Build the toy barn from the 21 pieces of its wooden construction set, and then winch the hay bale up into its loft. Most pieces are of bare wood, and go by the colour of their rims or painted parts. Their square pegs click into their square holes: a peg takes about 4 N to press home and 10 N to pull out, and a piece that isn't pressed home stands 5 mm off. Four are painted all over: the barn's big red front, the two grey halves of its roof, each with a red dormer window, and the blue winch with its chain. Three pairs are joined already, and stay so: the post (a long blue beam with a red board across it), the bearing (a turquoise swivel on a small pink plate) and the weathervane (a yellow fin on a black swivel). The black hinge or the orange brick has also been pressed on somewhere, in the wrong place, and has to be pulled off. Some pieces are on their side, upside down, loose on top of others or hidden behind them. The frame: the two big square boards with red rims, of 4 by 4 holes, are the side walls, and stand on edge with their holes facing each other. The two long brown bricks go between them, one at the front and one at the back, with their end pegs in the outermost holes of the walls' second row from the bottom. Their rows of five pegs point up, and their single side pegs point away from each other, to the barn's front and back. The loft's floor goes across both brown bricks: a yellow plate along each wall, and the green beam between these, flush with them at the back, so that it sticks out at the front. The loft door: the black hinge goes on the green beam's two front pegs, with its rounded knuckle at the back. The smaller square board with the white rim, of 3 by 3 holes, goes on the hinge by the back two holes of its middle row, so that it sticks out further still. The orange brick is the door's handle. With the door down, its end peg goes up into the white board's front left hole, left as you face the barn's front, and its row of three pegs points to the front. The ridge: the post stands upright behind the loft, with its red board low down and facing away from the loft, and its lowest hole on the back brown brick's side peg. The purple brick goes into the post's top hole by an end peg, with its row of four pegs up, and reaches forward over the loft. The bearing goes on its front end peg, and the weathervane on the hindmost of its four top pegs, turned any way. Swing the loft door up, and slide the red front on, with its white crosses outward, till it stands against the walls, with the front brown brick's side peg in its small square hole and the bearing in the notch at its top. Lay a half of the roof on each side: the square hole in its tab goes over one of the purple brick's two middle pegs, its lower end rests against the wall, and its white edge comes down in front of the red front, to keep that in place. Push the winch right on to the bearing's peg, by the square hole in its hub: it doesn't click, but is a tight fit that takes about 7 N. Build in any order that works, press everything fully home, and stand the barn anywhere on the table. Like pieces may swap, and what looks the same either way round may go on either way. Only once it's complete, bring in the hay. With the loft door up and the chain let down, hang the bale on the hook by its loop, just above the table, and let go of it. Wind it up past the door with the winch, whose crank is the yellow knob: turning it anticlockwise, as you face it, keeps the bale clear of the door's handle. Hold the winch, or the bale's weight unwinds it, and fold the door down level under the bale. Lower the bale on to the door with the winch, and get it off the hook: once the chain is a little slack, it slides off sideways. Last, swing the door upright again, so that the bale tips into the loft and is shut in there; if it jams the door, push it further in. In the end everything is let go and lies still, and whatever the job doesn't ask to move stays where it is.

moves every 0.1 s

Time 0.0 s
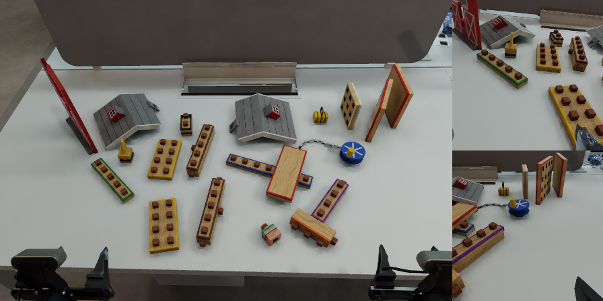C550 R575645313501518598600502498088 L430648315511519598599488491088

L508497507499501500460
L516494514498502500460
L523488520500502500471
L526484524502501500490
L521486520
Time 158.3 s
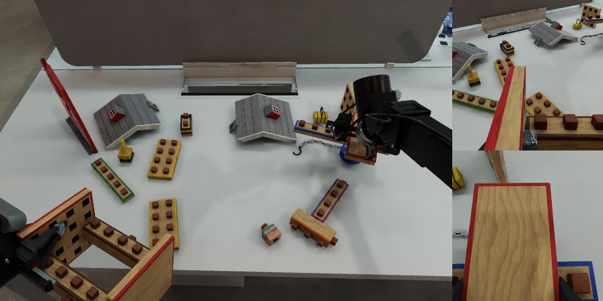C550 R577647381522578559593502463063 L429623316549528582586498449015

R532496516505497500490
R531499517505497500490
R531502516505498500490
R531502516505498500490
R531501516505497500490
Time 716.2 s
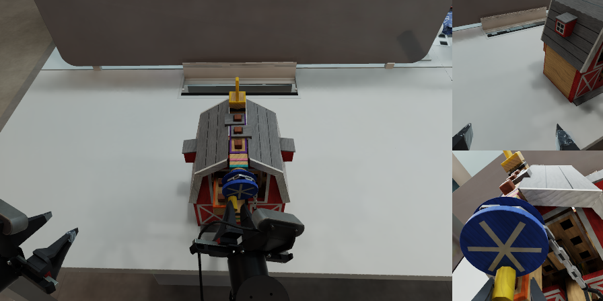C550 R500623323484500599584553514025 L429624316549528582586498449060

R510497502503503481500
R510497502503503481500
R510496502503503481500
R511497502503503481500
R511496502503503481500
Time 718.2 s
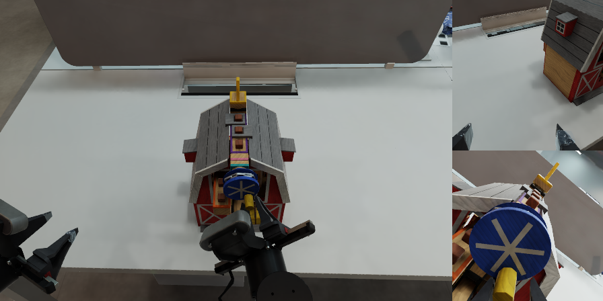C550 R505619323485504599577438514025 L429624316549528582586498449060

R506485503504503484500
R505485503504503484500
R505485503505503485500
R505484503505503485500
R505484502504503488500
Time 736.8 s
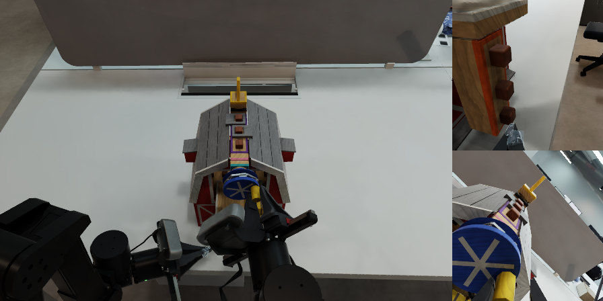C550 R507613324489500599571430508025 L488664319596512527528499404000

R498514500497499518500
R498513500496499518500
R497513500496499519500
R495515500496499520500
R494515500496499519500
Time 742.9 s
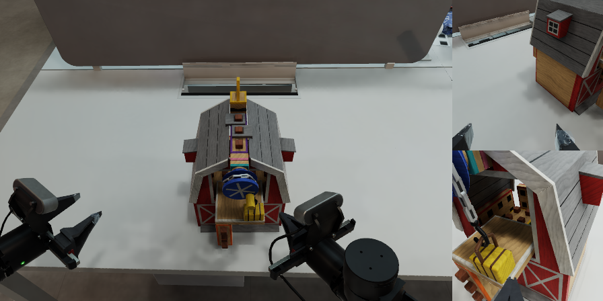C550 R519635325445524580583515553000 L434629327559525577579500439059

R500508502494495504500 L488489482496494500500
R497505504496496504500 L492493484496495499500
R495505506497497503500 L496495485497496499500
R495501506499498503500 L498496487498497499500
R496497507500499503500 L498496490498497499500
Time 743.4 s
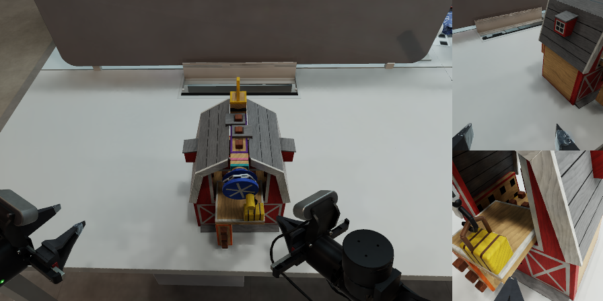C550 R518640326440529574580521556000 L430626320552527581584499446059

R496496506 L498497492
R496496506500499503500 L499497493499498499500
R497496506 L499496493
R497496505 L499496493499498499500
R497496505501499502500 L499498494
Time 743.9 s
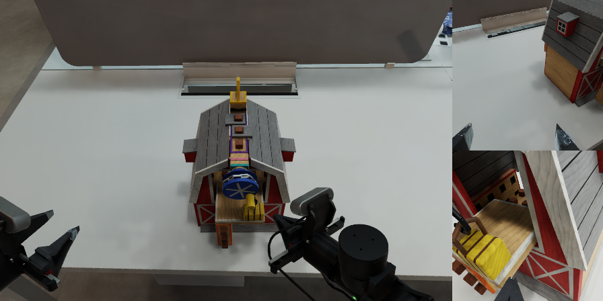C550 R517642328438530573579524557000 L429624317549528583586499449059

R498495504 L500498497
R498494503
R498493502 L501498499
R499493502
R499493502
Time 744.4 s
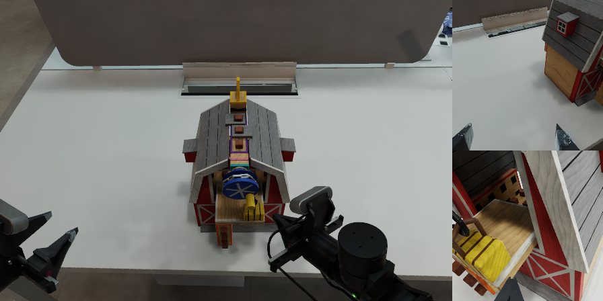C550 R517642328438530572578524557000 L429624316549528583586498449059

R499494502
R500495502
R500496501
R500498500
hold
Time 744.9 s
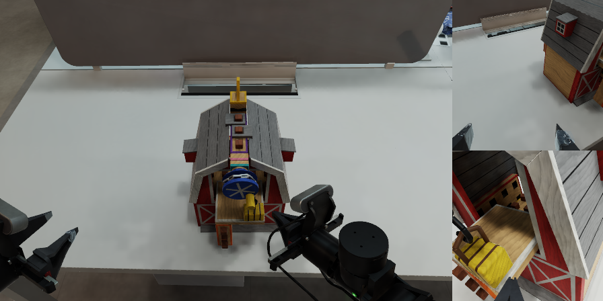C550 R516641329438528573578524558000 L429624316549528582586498449059

hold
R495500500
R491500501
R489500501
R489500501
R489501501
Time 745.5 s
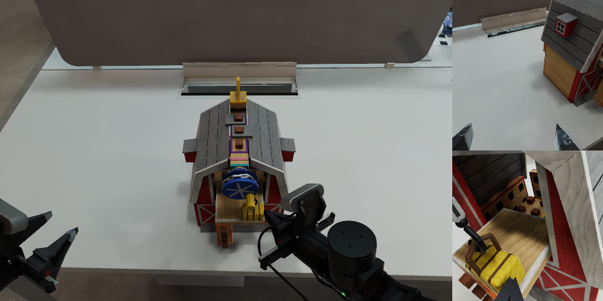C550 R512640329437528573578524558000 L429624316549528582586498449059

R489501501
R489501500
R489501500
R494501500
R494501500
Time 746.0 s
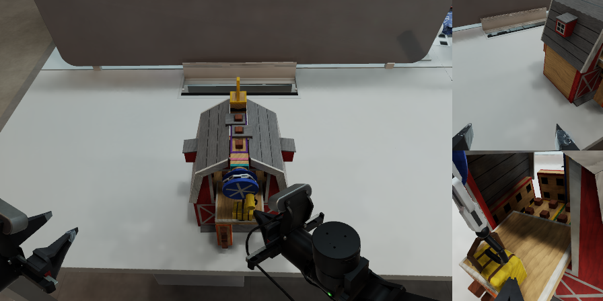C550 R507640329438528573578524557000 L429624316549528582586498449059

R493501501
R493501500
R494501500
R493501500
R492501500
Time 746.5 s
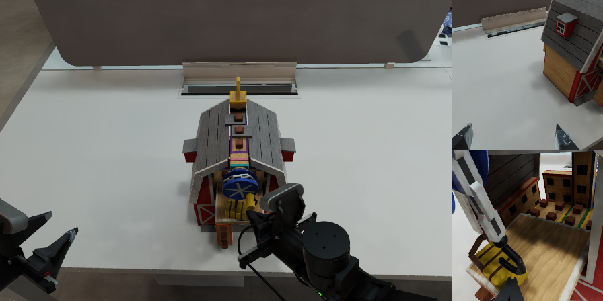C550 R504640329438528573578524557000 L429624316549528582586498449059

R495502500
R499502500
hold
hold
R508499493499501500540
R516497485499502500540
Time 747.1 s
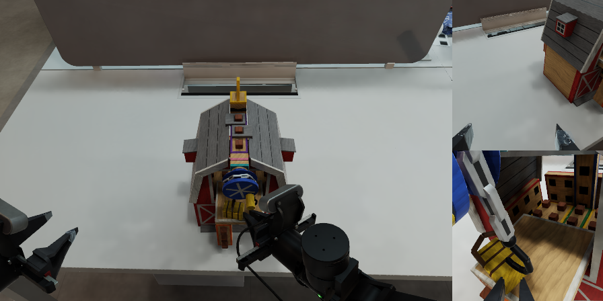C550 R505639327437527573578525558021 L429624316549528582586498449059

R517508484496508497540
R515522487492513494530
R511530492492517492517
R507531496493519491506
R505528496496520491500
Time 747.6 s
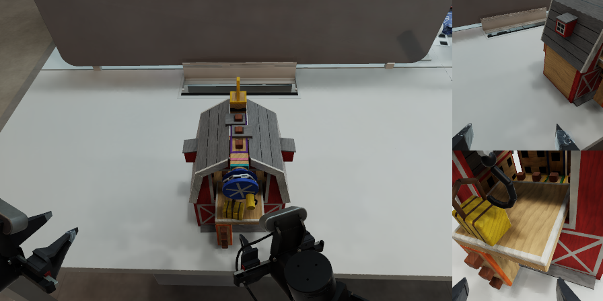C550 R508648322456538582590521538061 L429624316549528582586498449059

R506523494499521491500
R508519491502521491500
R509516489505520490500
R502513489508519491500
R494512490510517491500
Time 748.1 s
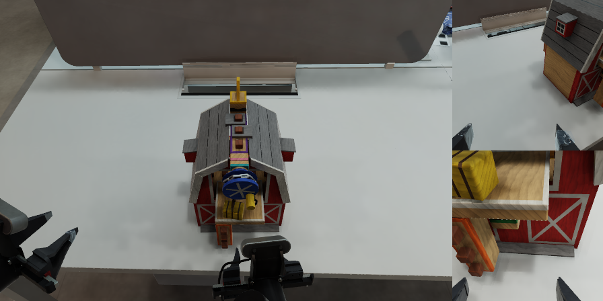C550 R506655317486536592599507512061 L429624316549528582586498449059

R485514497509512493500
R483516503506508496500
R483514505504505498500
R486510504504504498500
R491509504503503498500
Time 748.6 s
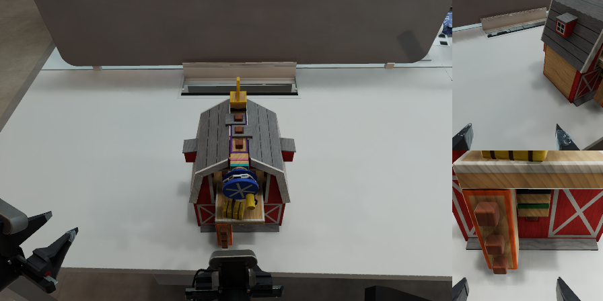C550 R497662318496529596600503504061 L429624316549528582586498449059

R495508505502503498500
R497507505502502498500
R499506504501502498500
R500506504501502498500
R500506504501502497500
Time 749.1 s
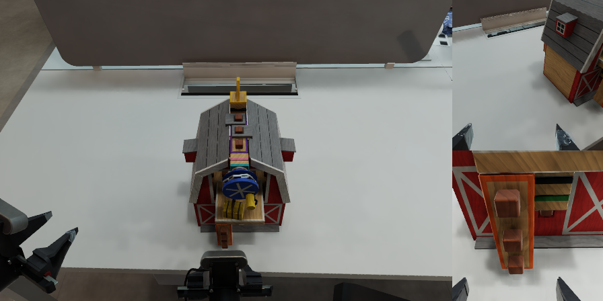C550 R493665320496528596600504503061 L429624316549528582586498449059

R500506503501502497500
R500505503501502497500
R502503502501502497500
R504502501501502497500
R505501501501502498500
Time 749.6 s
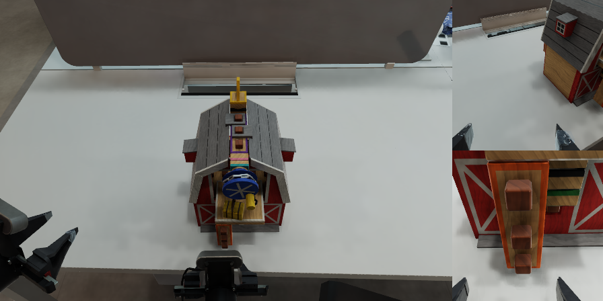C550 R491667321497527596600503502061 L429624316549528582586498449059

R505501501501501497500
R505501500
R505502500501501497500
R504501500
R503500500
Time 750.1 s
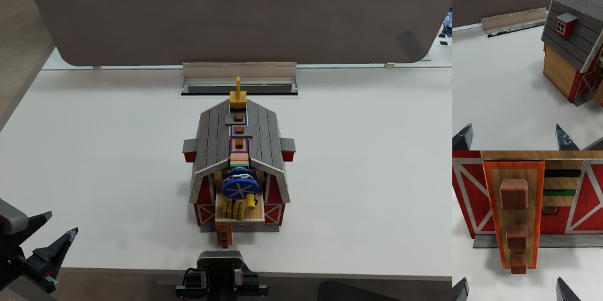C550 R492667321498527596600501502061 L429624316549528582586498449059

hold
hold
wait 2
R500502510
R501504517
R500506519
